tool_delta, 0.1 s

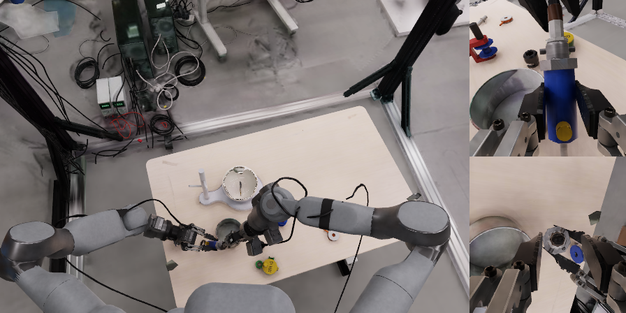R 0 1179 282, -50 85 -16, -76 -51 -40, 39. L -38 1233 297, 89 42 -16, -23 11 -97, 26. Camera 1315, 2 89 46, 100 -2 0

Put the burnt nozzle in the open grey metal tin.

R501497501501500500461 L500500500500500500474
